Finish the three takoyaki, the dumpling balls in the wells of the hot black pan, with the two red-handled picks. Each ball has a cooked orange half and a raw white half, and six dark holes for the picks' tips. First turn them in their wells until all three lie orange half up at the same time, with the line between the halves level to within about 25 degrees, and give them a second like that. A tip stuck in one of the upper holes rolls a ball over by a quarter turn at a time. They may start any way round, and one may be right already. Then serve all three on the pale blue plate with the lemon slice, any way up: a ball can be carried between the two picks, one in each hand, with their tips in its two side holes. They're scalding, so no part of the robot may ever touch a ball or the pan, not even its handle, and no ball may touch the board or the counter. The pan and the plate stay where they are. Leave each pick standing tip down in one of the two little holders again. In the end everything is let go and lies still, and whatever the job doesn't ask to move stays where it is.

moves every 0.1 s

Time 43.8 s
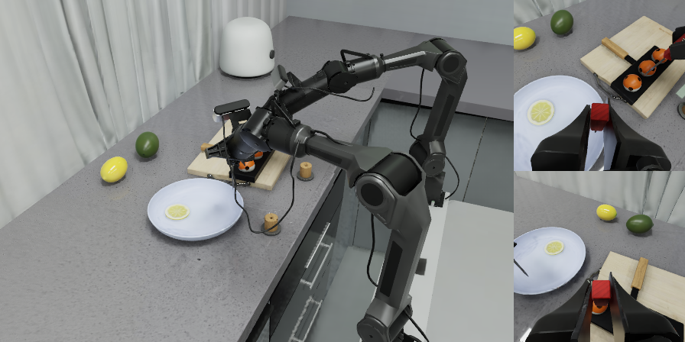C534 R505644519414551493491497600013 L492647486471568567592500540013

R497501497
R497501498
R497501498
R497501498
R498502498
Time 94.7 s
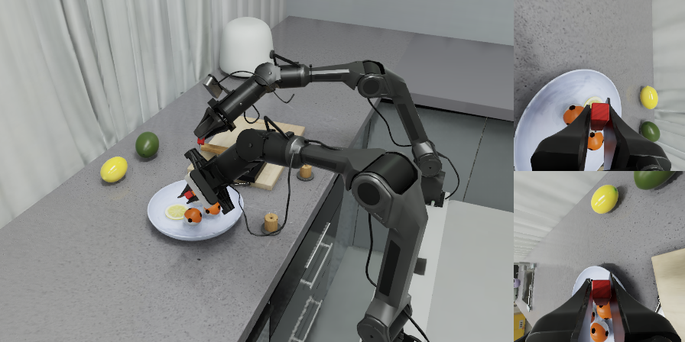C534 R469652519424554463527578556013 L469656464436572526445433550013

hold
hold
hold
hold
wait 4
R506502501502500499490 L506498500498503501490
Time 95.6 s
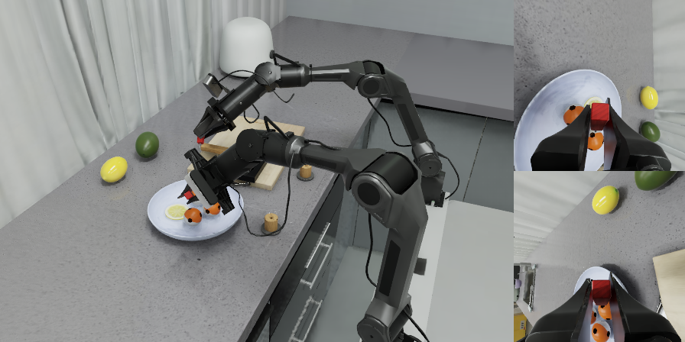C534 R469652519424553463528578556013 L469656464436573525445434550013

R513503502504500498490 L512496499497506502490
R521501503507500497490 L516491500493512505490
R526499503509500498490 L518486502492516508490
R531496503512500499490 L518484504490518510490
R535495502515500499490 L518484506490520511490
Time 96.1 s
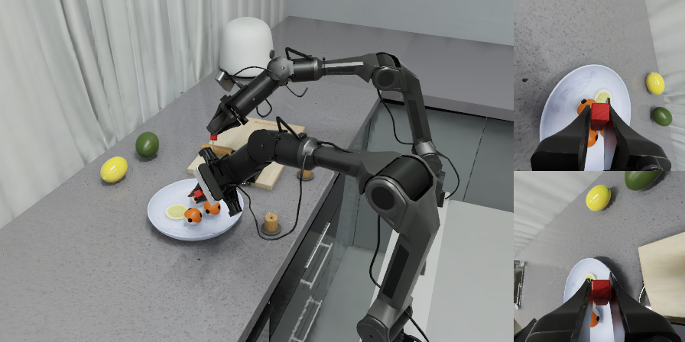C534 R479650520425558469529572563013 L475654462437572528458437566013

R537496502516499499490 L518485508490521512490
R537498502517499500490 L518486508489521513490
R537501503518498500490 L519487510490521512490
R536503503518498501490 L519488510490521512490
R536504504519498501490 L519488510490521513490
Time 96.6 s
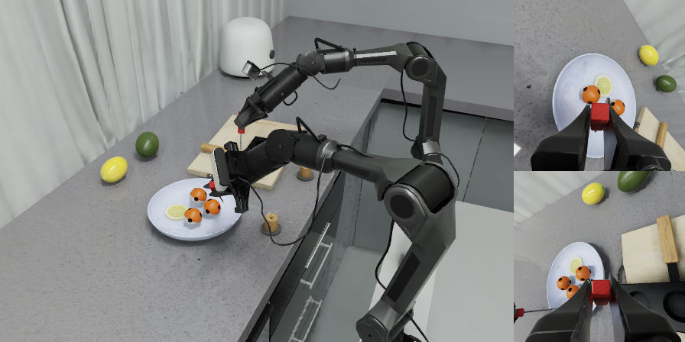C534 R496645520425563480526556578013 L484651463436569535486446583013

R535504504519498501490 L520489511490521513490
R534506503519497502490 L521490512491521513490
R533507503519496502490 L521490511490521514490
R533508503518495503490 L521490511491521514490
R533509503518495503490 L521490511491521514490
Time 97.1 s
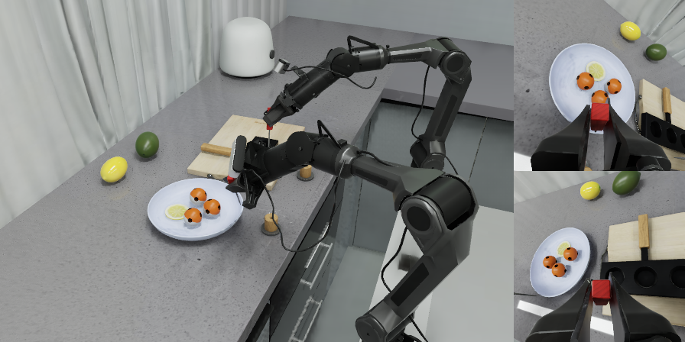C534 R511643520423563489520540589013 L492650464437565542514457589013

R532510503518495504490 L522491512491522515490
R531511503518494504490 L523491512491522515490
R530511502518493505490 L524492512492522514490
R529512502518493505490 L525493512492521514490
R516513501513495503490 L517494511496515510490
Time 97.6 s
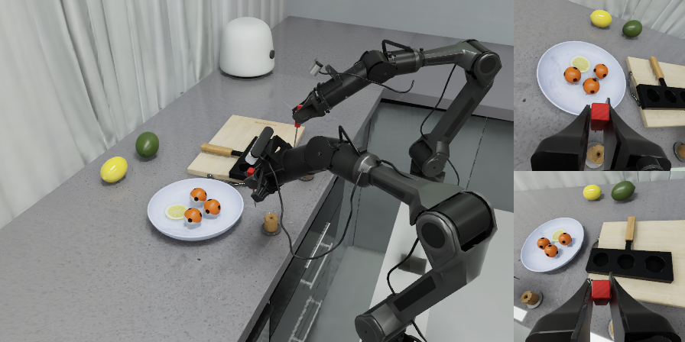C534 R529642521419558495511523597013 L502648465439561550545474585013

R512515501512495502490 L517495511496515510490
R511517500512495501490 L518496511496516512490
R507518500511495500490 L516496511497514510490
R503519500510496499490 L515498511497513509490
R500520499509496498490 L513500511496513508490
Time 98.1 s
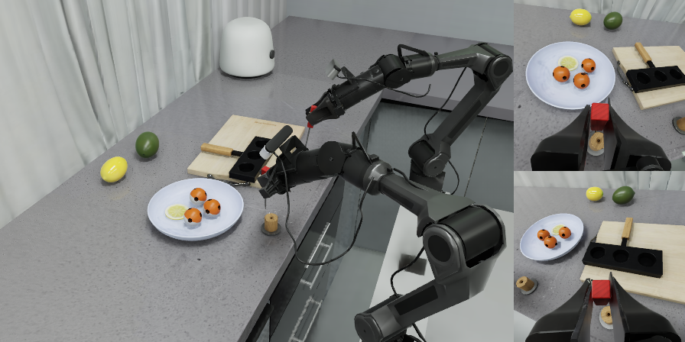C534 R537642521416554497506515599013 L509648465442559556561485578013

R499521499509496498490 L513501511496513508490
R497519499508496498490 L510501510497510507490
R494520499508497497490 L507502511499508504490
R492521498508497496490 L505503511499506503490
R492522498508497496490 L503504511499506503490
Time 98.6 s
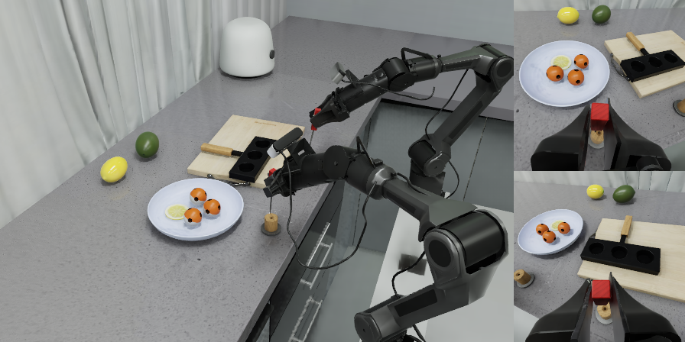C534 R539645522416554497503511599013 L513650466445559559570495571013

R492523499507497495490 L503506511499505502490
R492523498507497495490 L503506512498505502490
R492521498507497496490 L502504512499504501490
R491519498506498496490 L501503511500504501490
R491518499506498496490 L500502509500503501490
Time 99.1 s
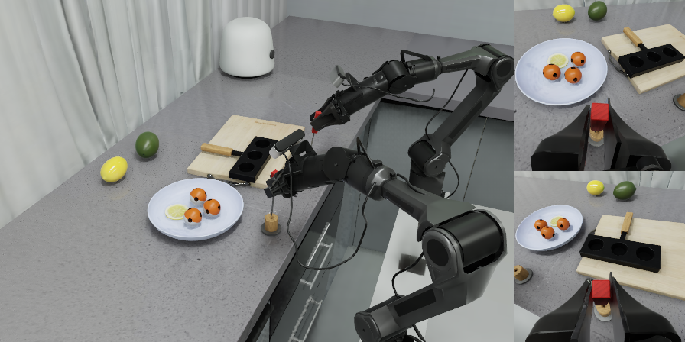C534 R540646522416555497503510599013 L514652466446560559572497569013

R491517499506498496490 L500501509
R491517499506498496490 L499501509
R491517498506498496490 L500501509
R492515499506498497490 L500500508
R494512499504499497490 L500499506
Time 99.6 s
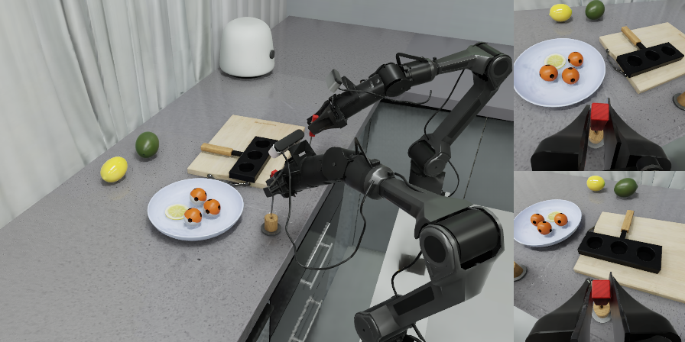C534 R538649521417556498501506600013 L514653467447560560573498568013

R497507500 L500498504
R499503500 L500498502
L500498501
L500498501
L500498500
hold
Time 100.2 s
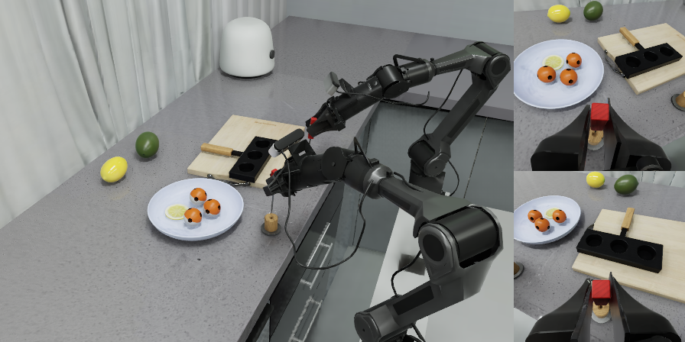C534 R538651521418558499501504600013 L514653468447560560574497567013

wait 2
R499503500 L500502501
R499506500500500498490 L499505502498500499490
R499506499 L499506502
R499508499501500498490 L499508502
R498509499500500497490 L499509501497500499490
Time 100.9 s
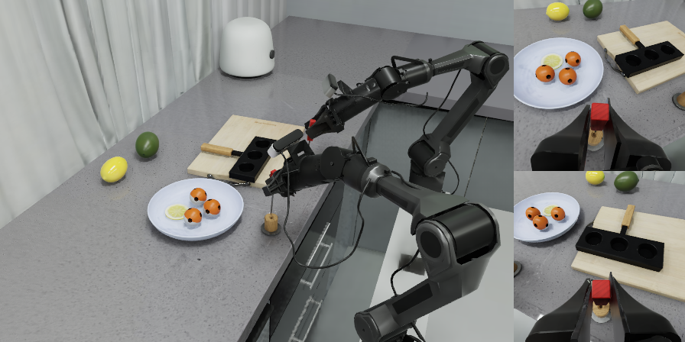C534 R537652521419559499501504600013 L514654469448561560574498567013

R498510499501500497490 L499510501497500498490
R499507499 L500509500497500499490
R499506499500500498490 L500509500497500499490
R499508500500500497490 L499509500497499498490
R499509500501500497490 L499511501496500498490
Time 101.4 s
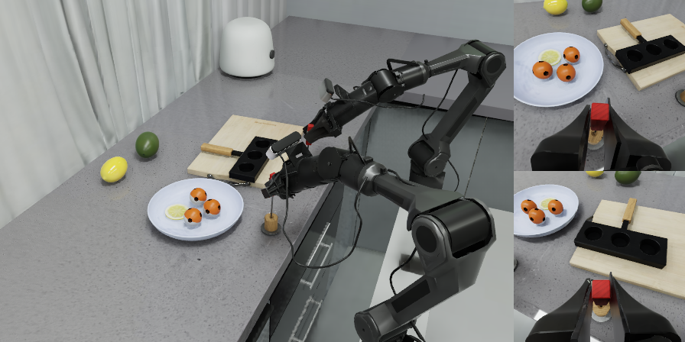C534 R536655521421562499502503600013 L514657470449563558574499567013

R499509499501499497490 L499511500497500498490
R499509499500500497490 L499511500497499498490
R498509499501500497490 L498511500497499498490
R498509499501500497490 L498511500497499498490
R499507500 L499508499
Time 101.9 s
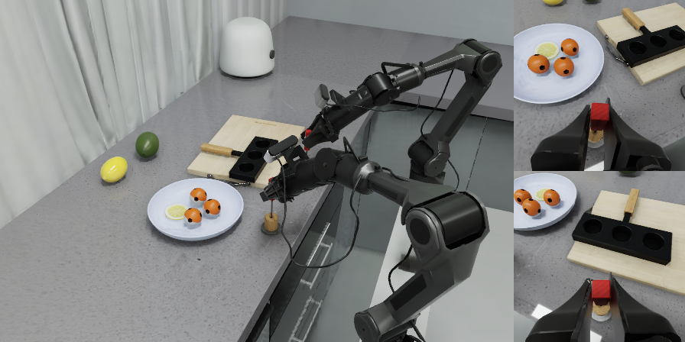C534 R535659521424565500502502600013 L513660471450567556574500567013

R500505500500500498490 L499506499
R500504500 L499506499498499499490
R500503500 L499506499
L499504498
L500502498
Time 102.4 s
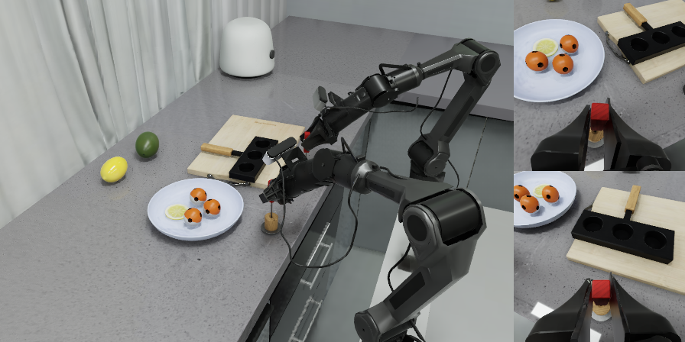C534 R535660520425566500502501600013 L513662471451568555574500567013

L500501498
L500501498
L500501497
L500501498
L500501498
L500501498
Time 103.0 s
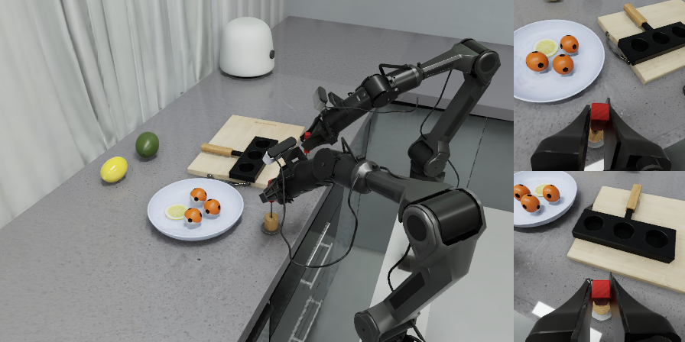C534 R535660520425566500501502600013 L513662471450568555574500567013

L500502498
L500501498
hold
hold
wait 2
R500499501500500500530 L500500499500500500529
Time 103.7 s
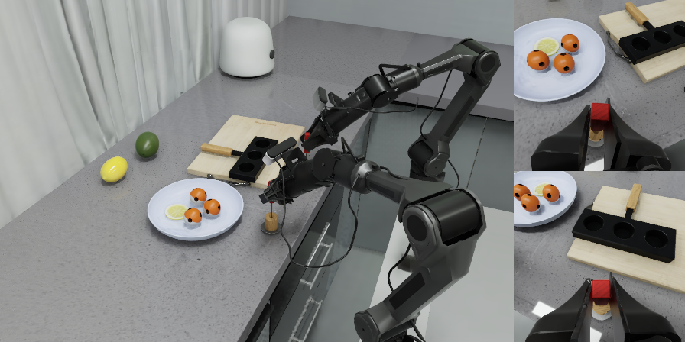C534 R535661520425567500501502600016 L513662471450568554574500568017

R500499500500500500530 L500500500500500500529
R503497500501500500523 L502497497500500500522
R506494500501500500505 L504495495
R515486500 L510488489
R522480501 L515481485
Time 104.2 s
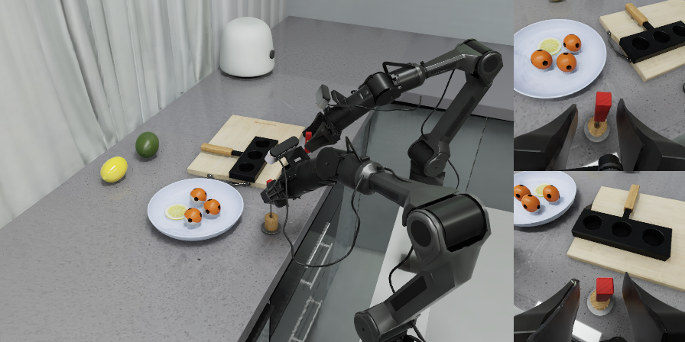C534 R537659521425566500502502600041 L514660469450568554573500568041

R526476501 L518478482
R527475500 L519476481
R521481500 L515481486
R516487500 L510487490
R508493500 L505494496
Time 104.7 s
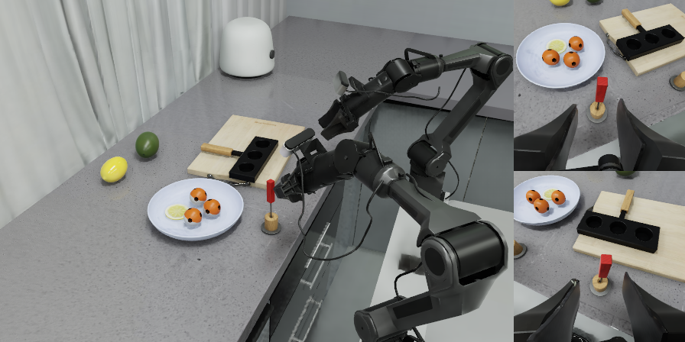C534 R546650521425566500502502600041 L521652462450568554573500568041

R504497500 L502498499
hold
L500500502
L500500502
L500500502
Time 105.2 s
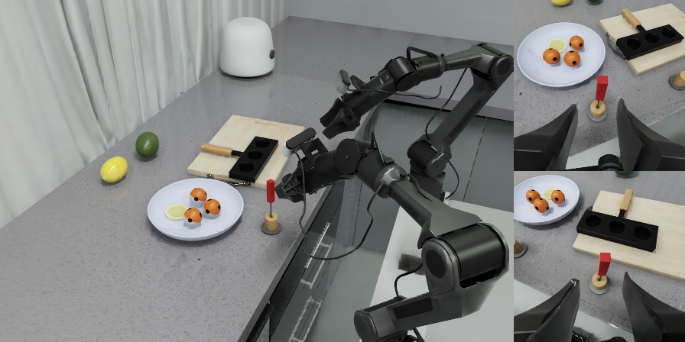C534 R547650521425566500502502600041 L521651461450568554573500568041

L500500502
hold
hold
hold
hold
hold
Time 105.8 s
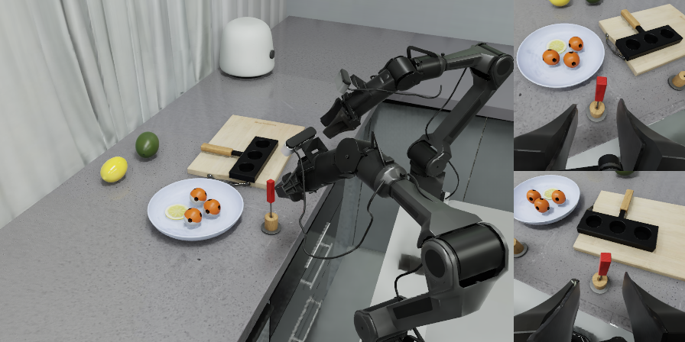C534 R547649521425566500502502600041 L521651462450568554574500568041

hold
hold
hold
hold
hold
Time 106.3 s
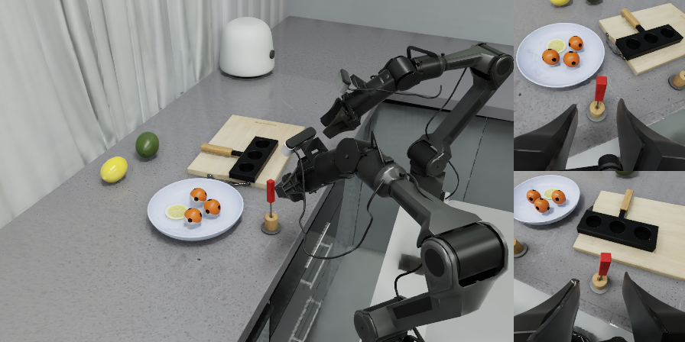C534 R547649521425566500502502600041 L521651462450568554574500568041

hold
hold
hold
hold
hold
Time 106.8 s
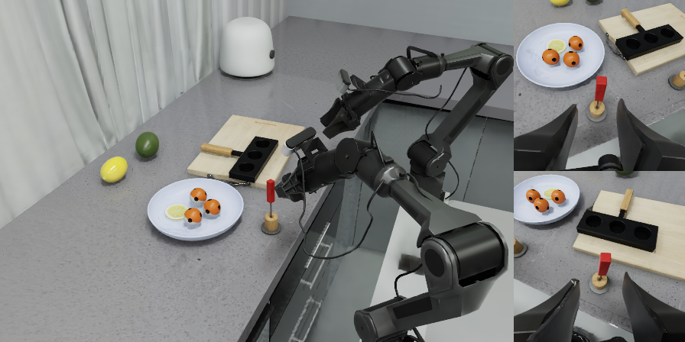C534 R547649521425566500502501600041 L521651462450568554574500568041

done
